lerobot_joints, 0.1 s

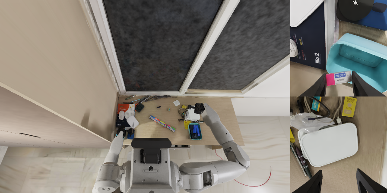R joints -17 -68 32 95 18 -28 62, 547 -493 158, 26 -6 -96, 95 -19 27, 48. L joints -23 20 -7 -128 -88 22 89, 342 254 105, 26 15 -95, -96 -7 -27, 36. Camera 78 29 1425, 44 0 -90, 0 -100 0
{"right_j1.pos": -16.7, "right_j2.pos": -68.2, "right_j3.pos": 32.0, "right_j4.pos": 95.4, "right_j5.pos": 17.9, "right_j6.pos": -27.7, "right_j7.pos": 62.3, "right_grip.pos": 53, "left_j1.pos": -23.2, "left_j2.pos": 19.9, "left_j3.pos": -7.3, "left_j4.pos": -127.9, "left_j5.pos": -87.9, "left_j6.pos": 22.2, "left_j7.pos": 89.2, "left_grip.pos": 40}

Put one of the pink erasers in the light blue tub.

{"right_j1.pos": -16.7, "right_j2.pos": -68.2, "right_j3.pos": 32.0, "right_j4.pos": 95.4, "right_j5.pos": 17.9, "right_j6.pos": -27.7, "right_j7.pos": 62.3, "right_grip.pos": 54, "left_j1.pos": -24.9, "left_j2.pos": 22.6, "left_j3.pos": -6.3, "left_j4.pos": -128.8, "left_j5.pos": -86.0, "left_j6.pos": 18.0, "left_j7.pos": 88.4, "left_grip.pos": 32}
